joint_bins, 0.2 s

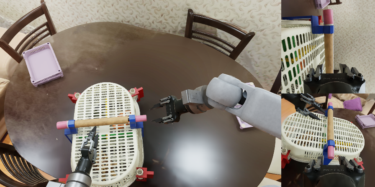R joints 7 6 -52 122 40 -24 -41, 403 -181 281, 33 58 -74, 94 -20 26, 42. L joints 93 -61 -6 -133 -104 -15 -23, 415 41 243, 87 -40 -27, 27 -7 96, 47. Camera 66 -25 1026, 50 -16 -85, -30 -95 0

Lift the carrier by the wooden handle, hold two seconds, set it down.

128 128 128 128 128 128 128 107 128 131 126 133 119 138 138 121
